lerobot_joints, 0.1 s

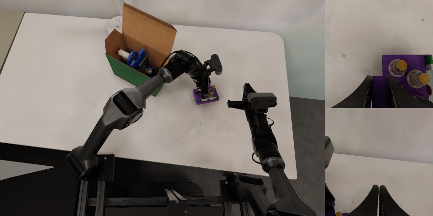R joints -10 63 -20 -22 -31 18, 333 -269 216, 97 12 -21, 13 -99 0, 0. L joints -43 140 -127 -15 56 33, 407 -146 88, 16 -50 -85, -95 -33 2, 16. Camera -23 2 878, 34 4 -94, 12 -99 0
{"right_j1.pos": -10.3, "right_j2.pos": 63.2, "right_j3.pos": -19.6, "right_j4.pos": -22.0, "right_j5.pos": -30.6, "right_j6.pos": 18.1, "right_grip.pos": 0, "left_j1.pos": -43.1, "left_j2.pos": 139.7, "left_j3.pos": -127.0, "left_j4.pos": -15.2, "left_j5.pos": 56.3, "left_j6.pos": 33.1, "left_grip.pos": 16}

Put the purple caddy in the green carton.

{"right_j1.pos": -10.3, "right_j2.pos": 63.2, "right_j3.pos": -19.6, "right_j4.pos": -22.0, "right_j5.pos": -30.6, "right_j6.pos": 18.1, "right_grip.pos": 0, "left_j1.pos": -40.8, "left_j2.pos": 129.0, "left_j3.pos": -121.9, "left_j4.pos": -15.1, "left_j5.pos": 58.0, "left_j6.pos": 30.9, "left_grip.pos": 0}
